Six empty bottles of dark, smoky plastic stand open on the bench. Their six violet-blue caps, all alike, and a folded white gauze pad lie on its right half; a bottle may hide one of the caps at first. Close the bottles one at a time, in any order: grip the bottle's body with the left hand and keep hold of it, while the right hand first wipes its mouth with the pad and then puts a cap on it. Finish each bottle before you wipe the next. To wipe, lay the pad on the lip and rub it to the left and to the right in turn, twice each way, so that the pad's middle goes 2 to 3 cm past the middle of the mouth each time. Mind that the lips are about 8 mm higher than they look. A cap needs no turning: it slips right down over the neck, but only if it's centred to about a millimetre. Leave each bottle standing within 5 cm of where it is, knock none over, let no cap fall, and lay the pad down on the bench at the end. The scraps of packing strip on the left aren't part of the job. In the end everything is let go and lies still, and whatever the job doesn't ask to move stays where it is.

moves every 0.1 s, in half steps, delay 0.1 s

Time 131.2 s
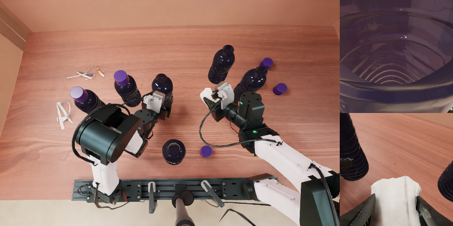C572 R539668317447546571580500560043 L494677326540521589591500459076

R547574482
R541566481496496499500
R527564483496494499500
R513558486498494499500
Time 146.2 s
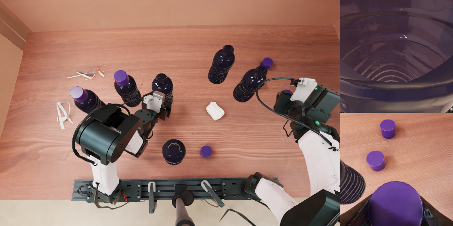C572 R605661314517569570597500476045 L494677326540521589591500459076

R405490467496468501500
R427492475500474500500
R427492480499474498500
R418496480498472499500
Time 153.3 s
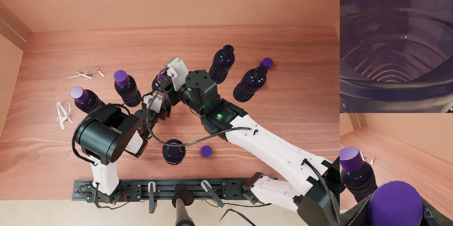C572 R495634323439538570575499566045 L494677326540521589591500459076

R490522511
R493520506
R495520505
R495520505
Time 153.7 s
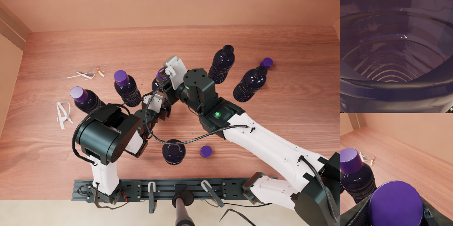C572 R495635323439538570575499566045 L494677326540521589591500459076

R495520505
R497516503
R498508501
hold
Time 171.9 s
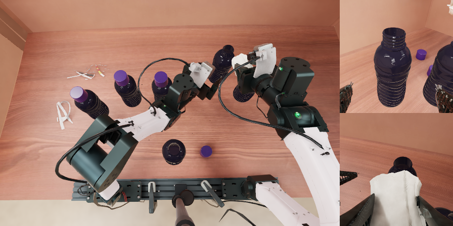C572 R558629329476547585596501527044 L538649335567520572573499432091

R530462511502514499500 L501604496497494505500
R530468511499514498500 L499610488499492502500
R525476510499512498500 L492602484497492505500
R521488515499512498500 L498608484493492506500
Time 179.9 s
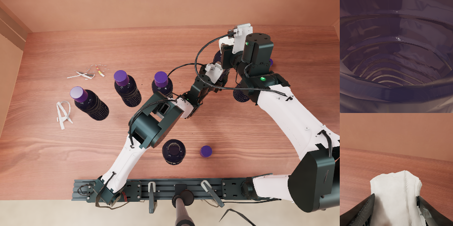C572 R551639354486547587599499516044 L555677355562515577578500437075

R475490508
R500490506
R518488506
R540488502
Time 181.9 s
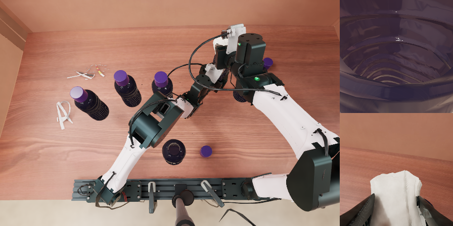C572 R547639354484547587598499518044 L555677355562514577578500437075

R558492499
R572492498
R577492494
R564496494
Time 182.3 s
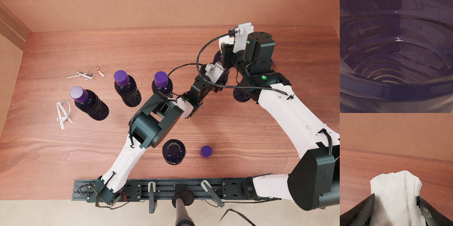C572 R554638355484547587599501517044 L556677355563514577577500437075

R550500493
R528470495501496498500
R522438498505496497500
R522432472503498497500
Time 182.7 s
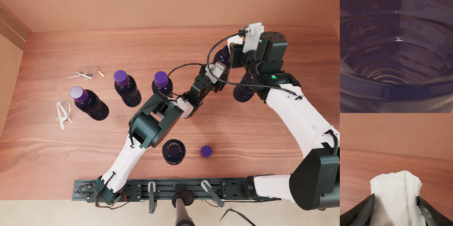C572 R560639355485549586599501516044 L556677355563514577577500437075

R526426448505498497500
R527424431510500497500
R526436427512500499500
R536440447510502499500
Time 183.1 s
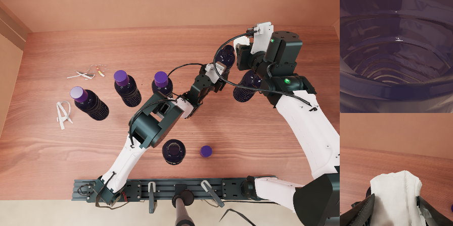C572 R563629345486548587599501516044 L556677355563514577577500437075

R544434470508504500500
R550418487512504499500
R536416495516502500500
R550416501520502499500
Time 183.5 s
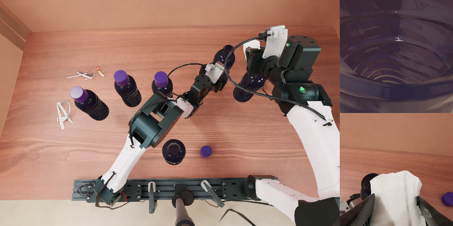C572 R570625342489548587599501512044 L556677355563514577577500437075

R569434503518504499500
R586442506518508499500
R557446506518504497500
R553466505514500496500
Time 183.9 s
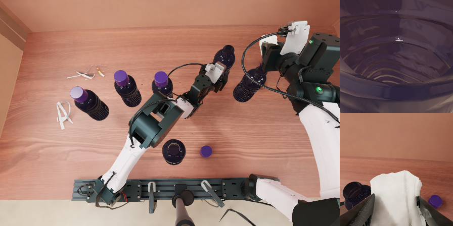C572 R582622342494543590600502506044 L556677355563514577577500437075

R561488505512502497500
R578506505510504497500
R556520502
R551544497496500499500
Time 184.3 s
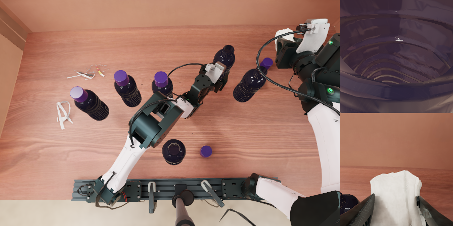C572 R591620343497538593600501503044 L556677355563514577577500437075

R553550497496502499500
R563558494
R548548496498502499500
R541554491496500499500
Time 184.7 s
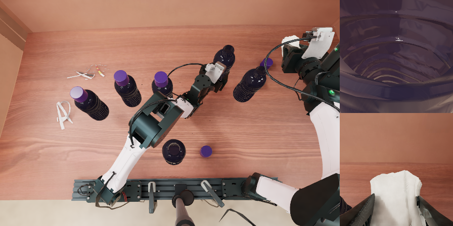C572 R601630343501539592600501499044 L556677355563514577577500437075

R539558490496500499500
R546572488495502497500
R537560490
R534562487494502500500
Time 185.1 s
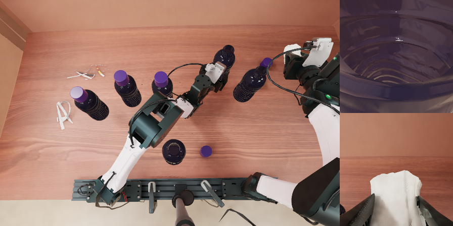C572 R607640342503541591600501496044 L556677355563514577577500437075

R534564487496502499500
R539576484494502500500
R531566486492502500500
R531562484494502500500
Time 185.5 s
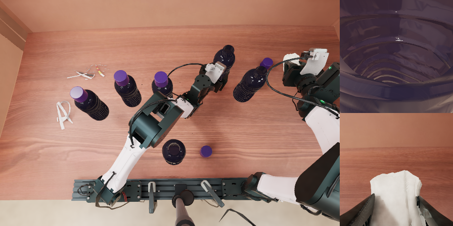C572 R612651340505544590600502494044 L556677355563514577577500437075

R531562484498500499500
R538578480494502500500
R528568480492500500500
R524564481494500500500
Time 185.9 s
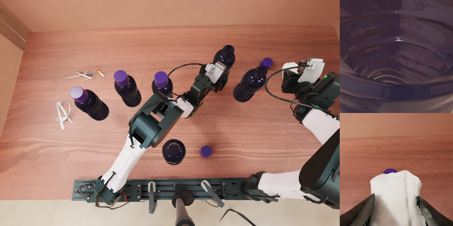C572 R617662338507546588600501491044 L556677355563514577577500437075

R526562481498500499500
R531580477494502500500
R523568477494502502500
R520566480
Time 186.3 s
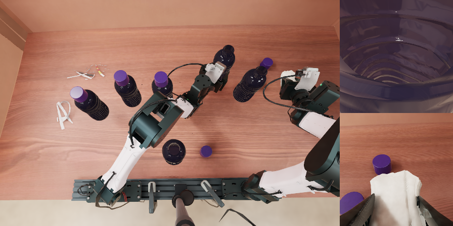C572 R620673336509548587599501489044 L556677355563514577577500437075

R519562485498500499500
R518572483
R514566482494500502500
R511540487
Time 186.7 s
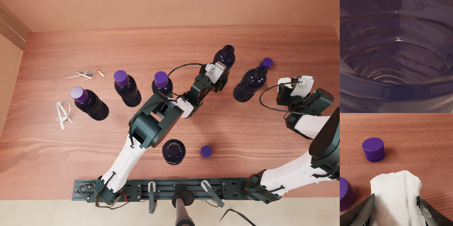C572 R622683334510548587599501488044 L556677355563514577577500437075

R508532490
R507526494
R506532492
R506530490
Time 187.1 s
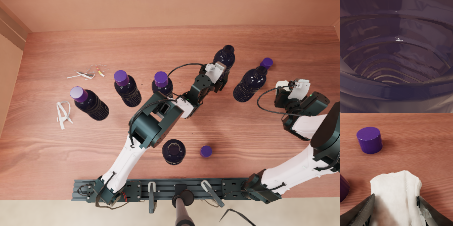C572 R623687334510548587599501488044 L556677355563514577577500437075

R506518492
R506516492
R507516494
R506522492
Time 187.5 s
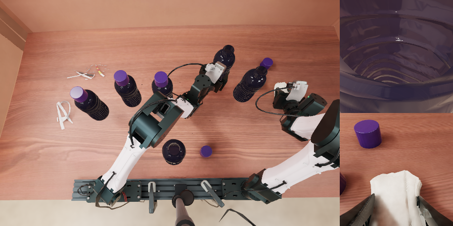C572 R623690334510548587599501488044 L556677355563514577577500437075

R506524492
R506516492
R504510493
R507504494
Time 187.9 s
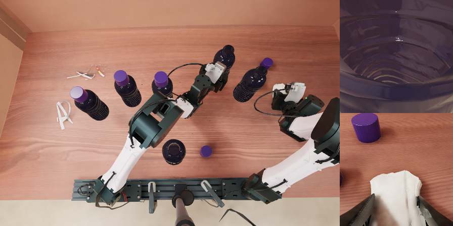C572 R623692334510549587599501488044 L556677355563514577577500437075

R507502494
R507504494
R507502494
R505504495
hold
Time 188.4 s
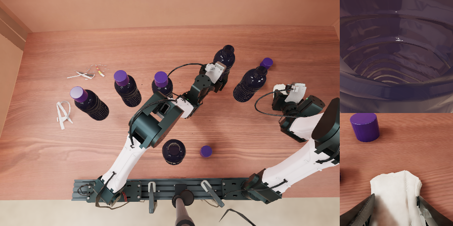C572 R623693333510549587599501488044 L556677355563514577577500437075

hold
hold
hold
R500500500500500500540
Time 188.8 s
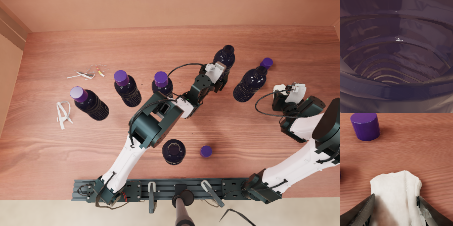C572 R623693333510549587599501489044 L556677355563514577578500437075

R500500500500500500540
R500500500500500500528
R500498500500500500509
hold
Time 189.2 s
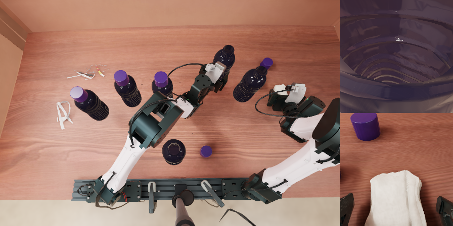C572 R623693333510549587599501489089 L556677355563514577578500437075

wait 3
R500496500
R500494500
R500470500
R500446500
R502414508501494498500
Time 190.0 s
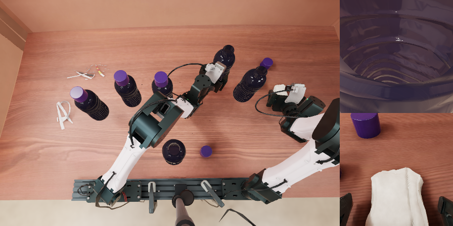C572 R623693332509551586599502489091 L556677355563514577578500437075

R504396515503488495500
R504402530504476493500
R505406542506466490500
R499424544505458488500
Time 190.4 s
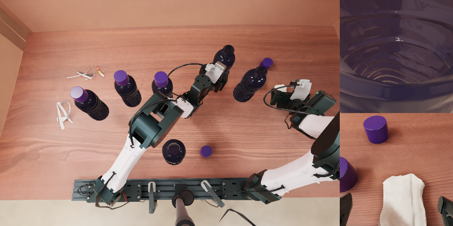C572 R621685332501557582600506495091 L556677355563514577578500437075

R494432541505454488500
R488436540507450486500
R485446537507448486500
R482460534507446486500
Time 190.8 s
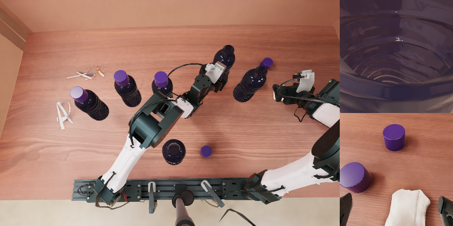C572 R619679335483562577598507516091 L556677355563514577578500437075

R481474530505446488500
R480476528507446488500
R480474528511446487500
R478474528513446486500
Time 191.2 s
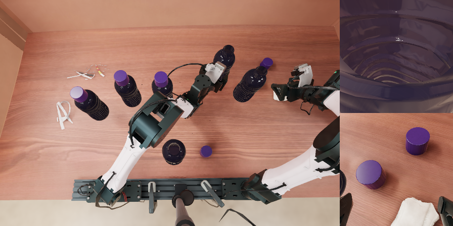C572 R616678337464565567591509540091 L556677355563514577578500437075

R478476526513446488500
R476478525513444488500
R472480526515444488500
R470482526517442487500
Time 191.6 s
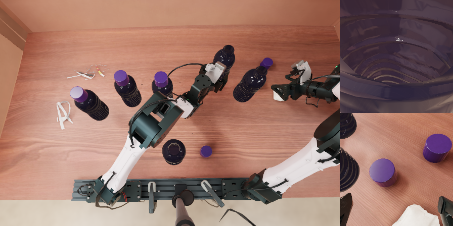C572 R613676337448566553577510563091 L556677355563514577578500437075

R467484525518444489500
R472486526520444491500
R474488525519446493500
R472504528519448493500
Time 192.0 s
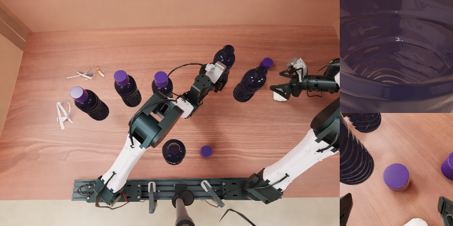C572 R608675338435566538558510581091 L556677355563514577578500437075

R468518529519452493500
R471520524517464494500
R476520521513478495500
R482516517509488496500
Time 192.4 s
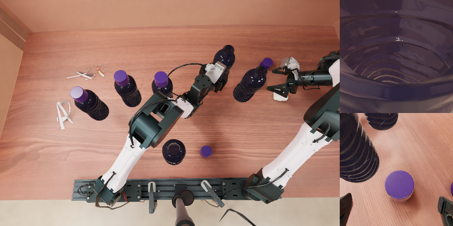C572 R605679340429565529542505591091 L556677355563514577578500437075

R482516517507492496500
R479520514502494499500
R479518506
R478522502
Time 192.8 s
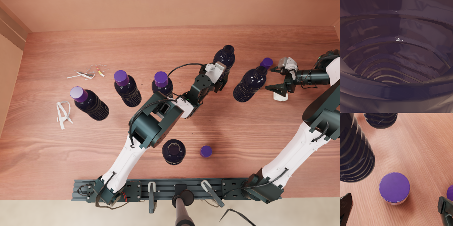C572 R605680342430565530540500592091 L556677355563514577578500437075

R478524504
R474526505
R474526503
R476522502495498503500
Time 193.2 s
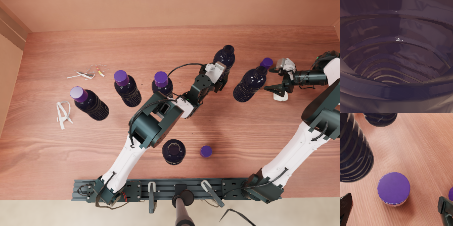C572 R604682343431565530540499592091 L556677355563514577578500437075

R480516501495498503500
R482512501495498503500
R482512501495498503500
R482512501495498503500
R482512501495498503500
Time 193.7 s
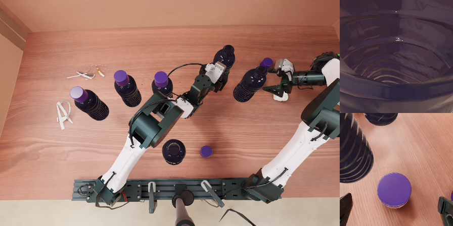C572 R603683343430565530539499592091 L556677355563514577578500437075

R484510500
R492506500
hold
hold
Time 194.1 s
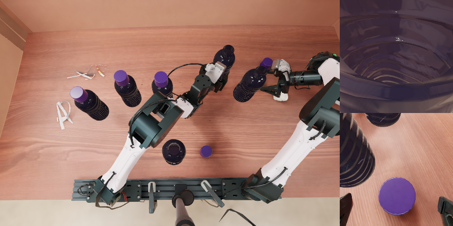C572 R601684343429565528538502592091 L556677355563514577578500437075

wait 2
R495512503502500499495
R487526505502500499495
R480536503499500502492
R476536502497500503492
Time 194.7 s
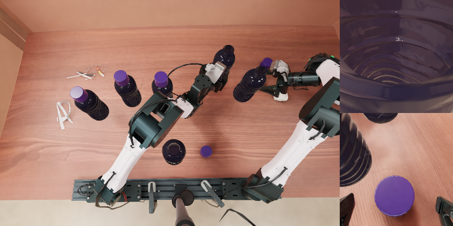C572 R600688344430565529538500592084 L556677355563514577578500437075

R480528503497500503492
R484522502497500503492
R490510501499500502492
R494504500501500502492
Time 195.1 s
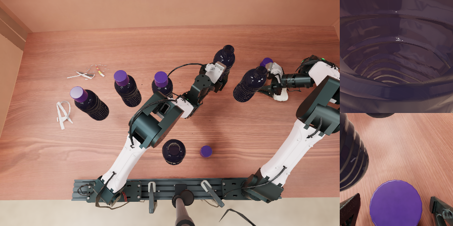C572 R598692344430565528538501592072 L556677355563514577578500437075

R496500499501500502492
R498498501501500502492
R498498501501500502492
R498498501501500502492
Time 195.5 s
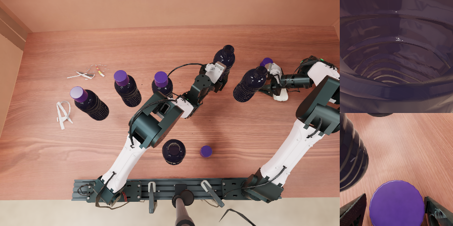C572 R598692344430565528538502592060 L556677355563514577578500437075

R498498501501500502492
R498500501500500500492
R500500500500500500492
R500500500500500500492
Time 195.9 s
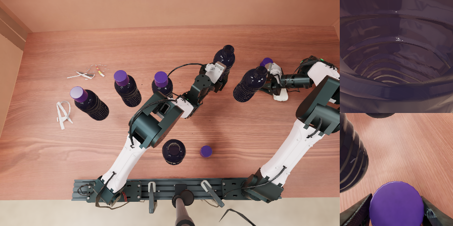C572 R597692344429565528538502592048 L556677355563514577578500437075

R498500501500500500492
R500500500500500500495
R498474499500500500495
R500448500500500500506
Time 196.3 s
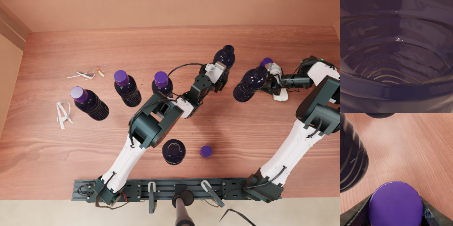C572 R597692344429565528538502592046 L556677355563514577578500437075

R500400506502506499500
R506356521507512496500
R512362532514510492500
R514344544518518489500
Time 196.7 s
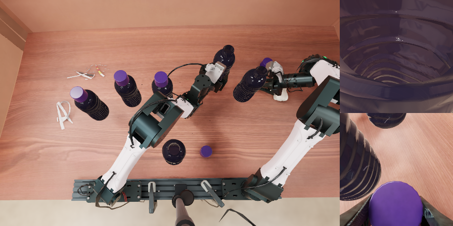C572 R596682343428564527541508591046 L556677355563514577578500437075

R507342542513528493500
R500334541509536494500
R500362533509528496500
R499364529507532496500
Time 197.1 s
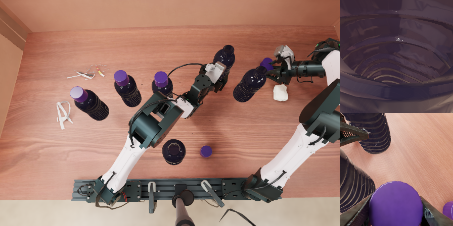C572 R596664348434565538553505585046 L556677355563514577578500437075

R494368526505536497500
R488350526505540497500
R474342511503544497500
R466352503501546498500
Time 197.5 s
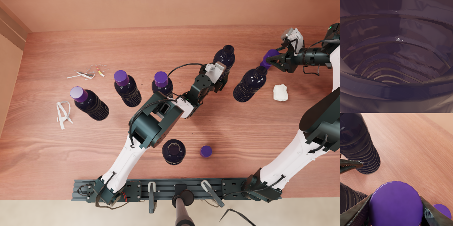C572 R594647353442564550566502575046 L556677355563514577578500437075

R453374485498548499500
R444394475494550500500
R441420464494548500500
R444436459493548498500
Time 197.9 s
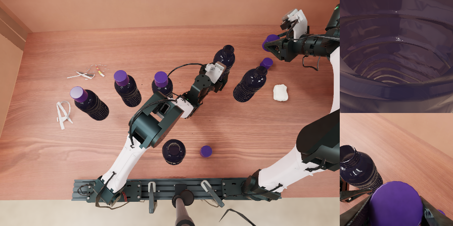C572 R582631352452564560579501561046 L556677355562514577578500437075

R456450460495544497500
R460462459497542497500
R459470455499542496500
R454472450501542496500
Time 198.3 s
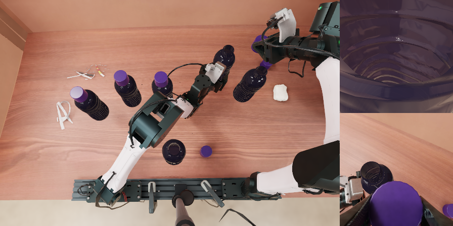C572 R570628345462567564587503548046 L556677355562514577578500437075

R463486446505546495500
R479502443507550496500
R501506454503546497500
R520516472503542497500
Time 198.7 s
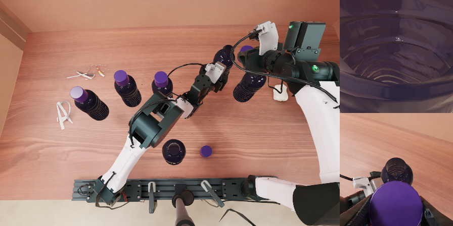C572 R560631336472567569594503535046 L556677355562514577578500437075

R528518487507540496500
R526522487507534494500
R522504490507528494500
R517482502509520496500
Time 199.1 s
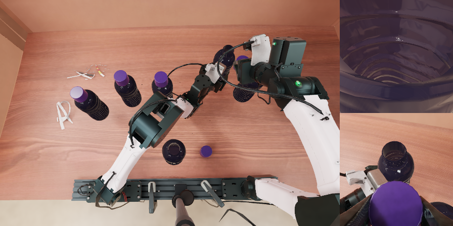C572 R561638334481568571597503524046 L556677355562514577578500437075

R511468510511516495500
R505466513511512495500
R504464515511510495500
R505464519511510495500
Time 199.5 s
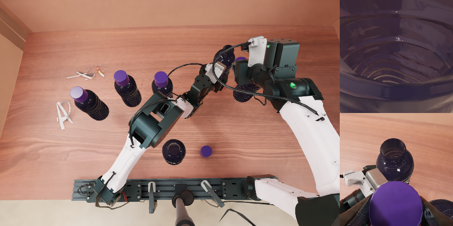C572 R559639335484568571598503520046 L556677355562514577578500437075

R506460523511508495500
R505454528513508495500
R507450525514508496500
R509452520514508496500
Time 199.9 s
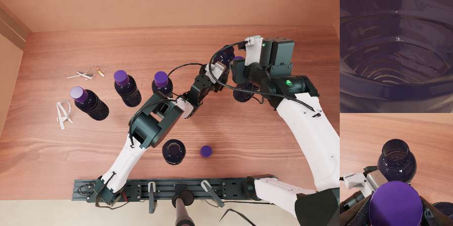C572 R558639336484569571598503520046 L556677355562514577578500437075

R512454515514508496500
R512456515513508495500
R512456515513508495500
R512454515513508495500
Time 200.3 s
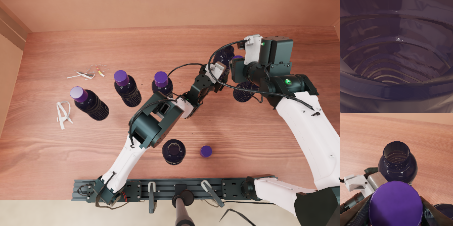C572 R558638337485568571598502519046 L556677355562514577578500437075

R511462512512506497500
R507476504508504498500
R504486501
R504488499
